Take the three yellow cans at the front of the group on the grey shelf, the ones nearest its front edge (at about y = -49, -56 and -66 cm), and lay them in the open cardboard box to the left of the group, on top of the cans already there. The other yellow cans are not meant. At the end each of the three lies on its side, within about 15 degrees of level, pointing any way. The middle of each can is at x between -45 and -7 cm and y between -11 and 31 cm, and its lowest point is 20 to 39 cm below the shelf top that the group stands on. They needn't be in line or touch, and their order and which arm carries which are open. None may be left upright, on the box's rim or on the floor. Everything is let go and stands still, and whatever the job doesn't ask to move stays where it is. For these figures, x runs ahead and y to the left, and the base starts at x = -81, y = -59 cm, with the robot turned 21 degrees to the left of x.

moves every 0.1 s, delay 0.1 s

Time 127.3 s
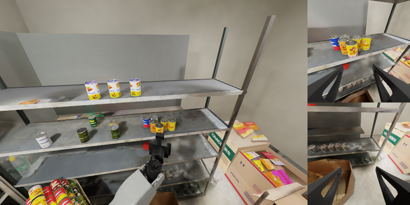C527 R581753324502537593600498499089e571659195 L512627370519521596598500481075e431651243 E500527

L496502526501488500500
L498503527500488499500e542506507
L501500515500494498500e535506499
L502501511500494499500
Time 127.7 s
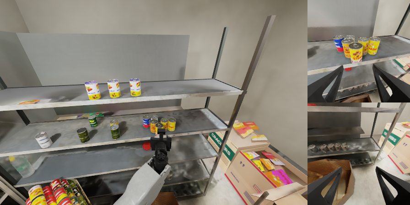C527 R581753324502537593600498499089e571659195 L511627380504520598600499496075e443652247 E500527

L501507510499494500500
L499506512499494500500
L500500511500496500500e527502498
L499498510501496500500e529503495
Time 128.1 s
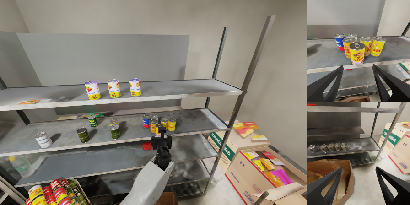C527 R581753324502537593600498499089e571659195 L510628384496520598600500505075e453654248 E500527

L501502507500496499500
L505507504499498499500
L500504506499497500500
L498501506500497500500e523500496
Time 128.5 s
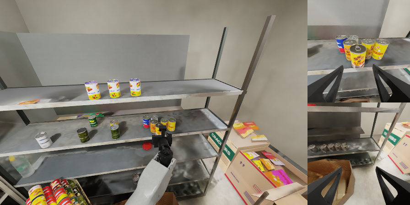C527 R581753324502537593600498499089e571659195 L511630387491521597600499509075e461654247 E500527

L500498505e521501495
L504500500
L505504498
L500503499
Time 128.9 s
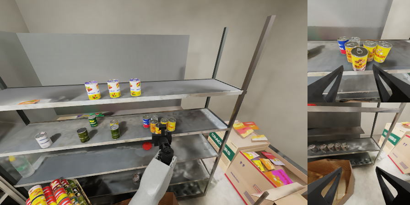C527 R581753324502537593600498499089e571659195 L511628388489520597599499511075e465654247 E500527

L499502500
L499502500
hold
hold
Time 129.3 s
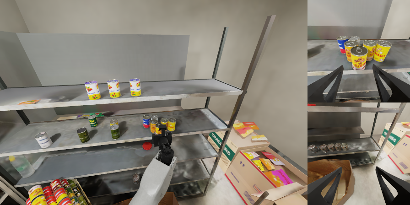C527 R581753324502537593600498499089e571659195 L510629388489520597599499511075e465654246 E500527

hold
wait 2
L499502510
L498504520
L497503526
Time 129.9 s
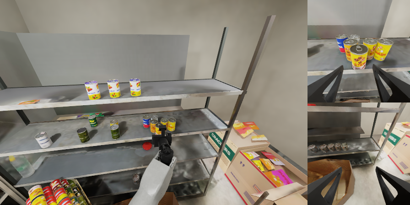C527 R581753324502537593600498499089e571659195 L510632390490521597599500511075e465654247 E500527

L498498527e510491518
L500497524e510492516
L501499520
L502498514
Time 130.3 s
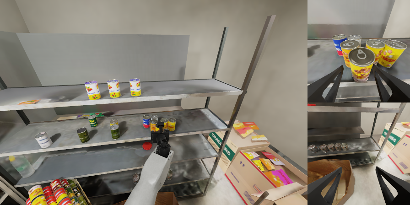C527 R581753324502537593600498499089e571659195 L508634400489521597599500511075e467652253 E500527

L501497510
L502496505501500500460
L502496502500500499460
L501495500500500499460
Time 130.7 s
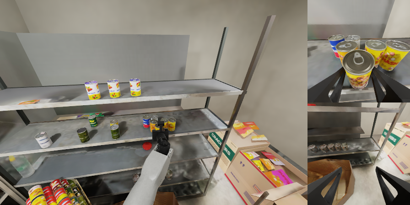C527 R581753324502537593600498499089e571659195 L509634403490521597599500510059e467651256 E500527

L501495500501499500460
L501496500501499500460
L502496500501500500460
L502494500
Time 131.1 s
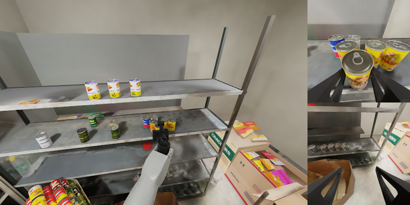C527 R581753324502537593600498499089e571659195 L509634403490522597599500511057e468651256 E500527

L500492501
L500481500
L501470498
L503468483
L506473470
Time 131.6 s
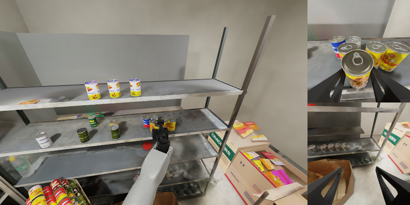C527 R581753324502537593600498499089e571659195 L508628401489523597599500511057e468651255 E500527

L509485463
L506500462
L503499462
L502496466
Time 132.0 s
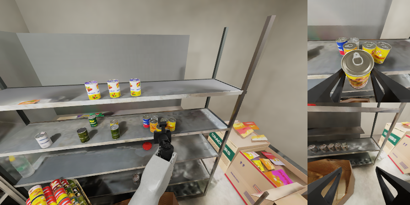C527 R581753324502537593600498499089e571659195 L511626386490523597599499510057e468654246 E500527

L501496478e508505478
L501496482e510504480
L502496481
L503494482
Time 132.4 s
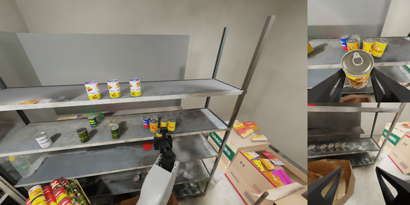C527 R581753324502537593600498499089e571659195 L511627379489523597599500511057e469657238 E500527

L502495486
L500495489
L499494490e508501489
L500494491e509500489
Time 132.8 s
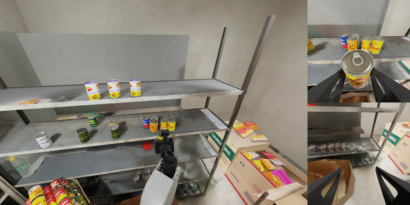C527 R581753324502537593600498499089e571659195 L512627374490522597599500511057e469658234 E500527

L503495491
L502495492
L500493493
L501493495
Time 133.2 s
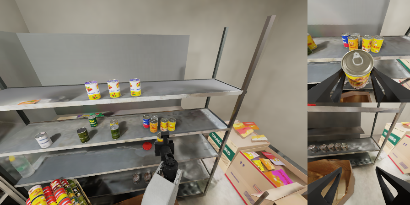C527 R581753324502537593600498499089e571659195 L512627371489523597599500511057e471658230 E500527

L501494498
L500494499
L499494499
L499494500
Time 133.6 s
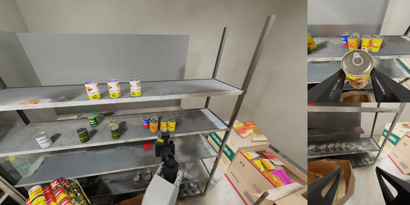C527 R581753324502537593600498499089e571659195 L512627370490523597599500511057e471658229 E500527

L500495500
L500496500
L500496500
L500497500
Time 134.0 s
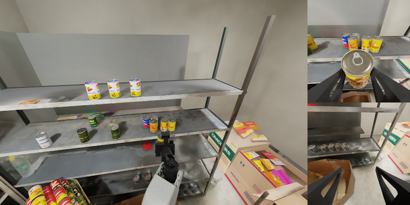C527 R581753324502537593600498499089e571659195 L512626370490522597599500511057e471658229 E500527

L500498500
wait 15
L498499501e501499500
L493500502501500500490e498499498
L486503504503500501490e494500495
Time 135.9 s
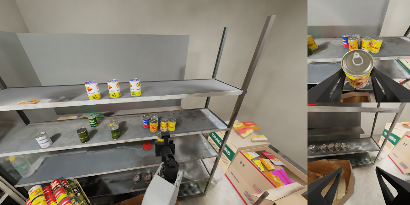C527 R581753324502537593600498499089e571659195 L512626370490521597599500510057e470658229 E500527

L477507506505500503490e489501491
L469510506506501506490e484502487
L465514506507502508490e480502484
L461515504508503509490e476501482
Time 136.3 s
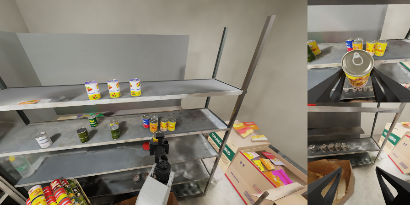C527 R581753324502537593600498499089e571659195 L501626373491509599599505509057e465659225 E500527

L459516502508505512490e473501479
L457517499508507516490e471500477
L456520496507509519490e469499475
L458525491506512522490e467497474
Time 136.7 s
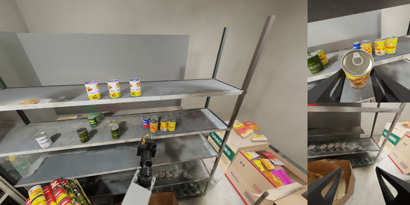C527 R581753324502537593600498499089e571659195 L487630374500495600598522501057e456660219 E500527

L460530486504514525490e465495473
L461537481501515528490e464493472
L460544476498516531490e463491472
L458551471494517533490e463489472
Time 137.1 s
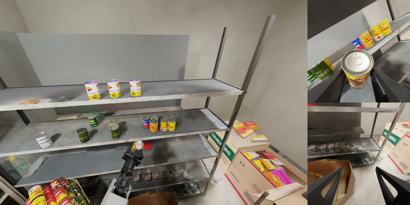C527 R581753324502537593600498499089e571659195 L471643367529496596576562480057e441657208 E500527

L453558466491518535490e463487473
L446563460487518536490e463485473
L437566454484517536490e463483474
L428565448481515536490e464482475
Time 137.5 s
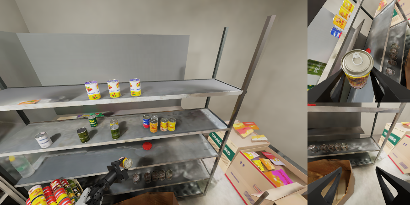C527 R581753324502537593600498499089e571659195 L450668351547533582524585452057e427653198 E500527

L420561444479514536490e466481477
L413552441478513535490e468480479
L408541440477511534490e470479481
L406530441478508532490e472479483
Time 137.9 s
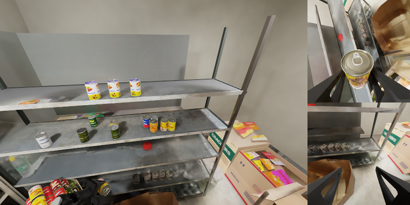C527 R581753324502537593600498499089e571659195 L415690327531578555470563428057e414646190 E500527

L409518443479506530490e474480485
L414509445479505527490e477481487
L423501451481504523490e480483490
L432494459484502520490e483485492
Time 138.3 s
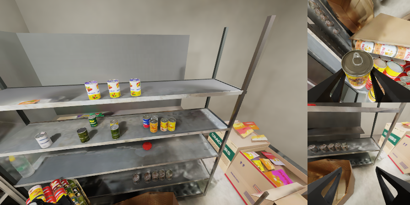C527 R581753324502537593600498499089e571659195 L384695308503595530446526420057e406640186 E500527

L446492467488501516490e487487493
L461493476491501511490e490490494
L477496485494500506490e494493496
L490498493498499502490e497496498
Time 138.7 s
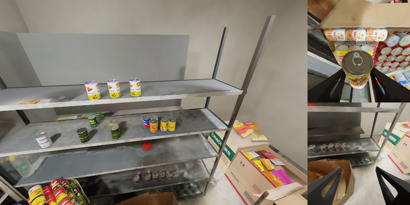C527 R581753324502537593600498499089e571659195 L365692297483597515440502420057e401636184 E500527

L495499497
L496500497
L497500497
L497499498
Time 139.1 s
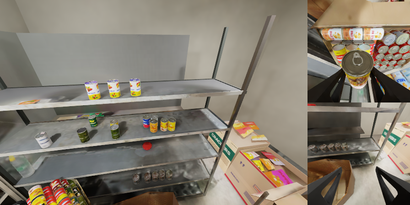C527 R581753324502537593600498499089e571659195 L363692296482597514440500420057e401636183 E500527

L497499498
L498499499
hold
hold
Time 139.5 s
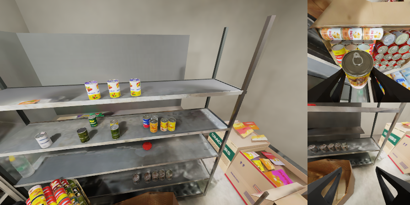C527 R581753324502537593600498499089e571659195 L363692295482597513440500420057e400635183 E500527

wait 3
L499502501
L498505501
L498506503e478481499
L498506503e471474499
L494503501e471474500
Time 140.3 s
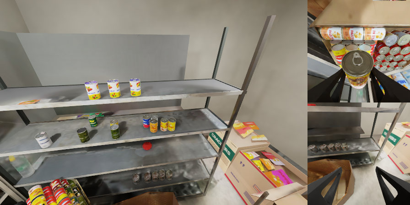C527 R581753324502537593600498499089e571659195 L363695296484598515441502419057e397633183 E500527

L492503500
L496503502
L499505502e486486503
L500507502e483483504
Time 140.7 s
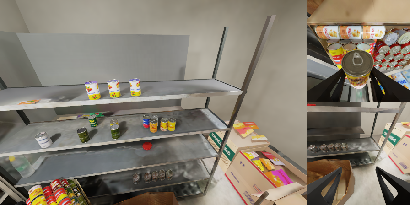C527 R581753324502537593600498499089e571659195 L361697297482597514441501419057e390627184 E500527

L495504501
L493503502
L497506503
L498506503e490491506
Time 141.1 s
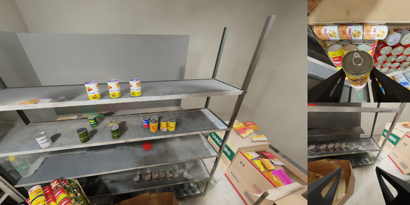C527 R581753324502537593600498499089e571659195 L360699297482597514440501420057e387624185 E500527

L499505503e489488505
L496502502
L495503502499499502490
L498506503
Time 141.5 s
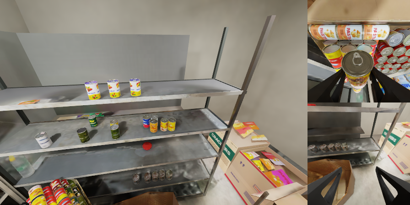C527 R581753324502537593600498499089e571659195 L358702298482597513441500419057e384621186 E500527

L499506504e495496505
L498506502e494494504
L496504503
L496503503
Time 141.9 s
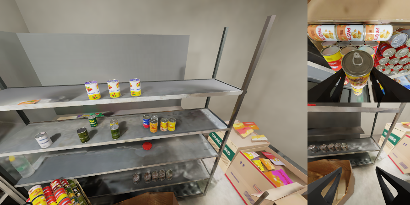C527 R581753324502537593600498499089e571659195 L359704298482597513441499419057e383621188 E500527

L499505502
L500506501
L500506501
L501507501
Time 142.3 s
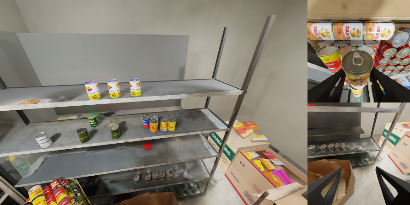C527 R581753324502537593600498499089e571659195 L358706299481597513441499419057e383621189 E500527

L500508500e498498503
L499509499e498498503
L501509497
L502511496
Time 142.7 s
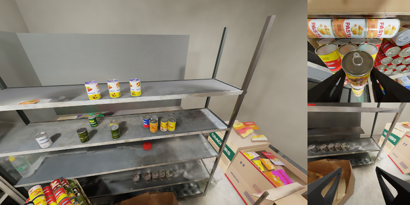C527 R581753324502537593600498499089e571659195 L357707301480597514441500419057e382621191 E500527

L500500500500500500490
L500500500
hold
L502502498
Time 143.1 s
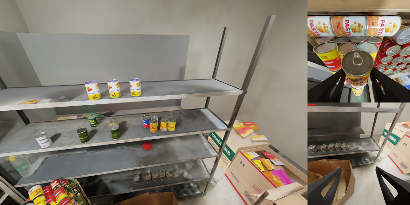C527 R581753324502537593600498499089e571659195 L356707302479597515441499419057e382621191 E500527

L502502498500500500519
L502502498500500500519
L502502498500500500517
L501501498
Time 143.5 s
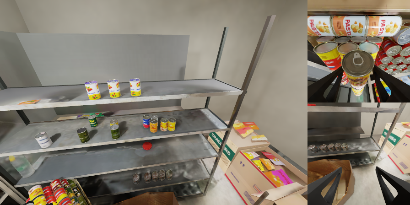C527 R581753324502537593600498499089e571659195 L356707302479597515441500419074e382621191 E500527

hold
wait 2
L500479500
L501459500
L500447501
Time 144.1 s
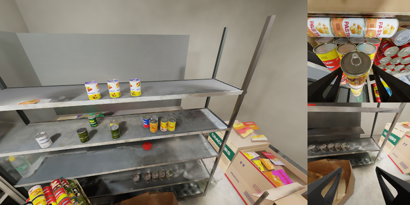C527 R581753324502537593600498499089e571659195 L356702300480597514442499418074e381619190 E500527

L501447503
L502451500
L503453498
L503472498
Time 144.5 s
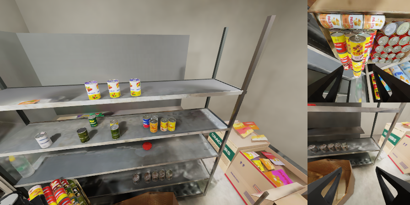C527 R581753324502537593600498499089e571659195 L355681301479597514442500418074e378613187 E500527

L502491499e495492499
L503500499
hold
hold
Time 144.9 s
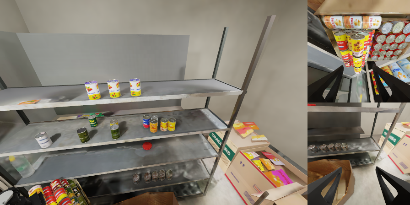C527 R581753324502537593600498499089e571659195 L356678301479597514441499419074e376611186 E500527

L499498501
L499498501
hold
hold
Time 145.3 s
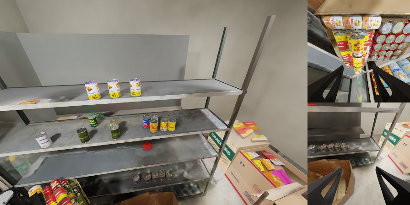C527 R581753324502537593600498499089e571659195 L356678301479597514441499419074e376611186 E500527

hold
hold
hold
hold
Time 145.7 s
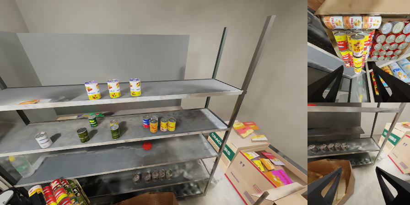C527 R581753324502537593600498499089e571659195 L356678301479597515441499419074e376611186 E500527

hold
hold
hold
hold
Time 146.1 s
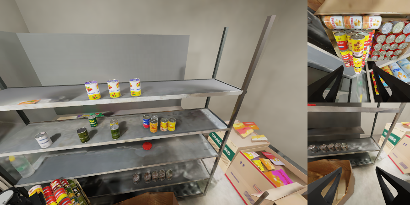C527 R581753324502537593600498499089e571659195 L356678301479597515441499419074e376611186 E500527

done
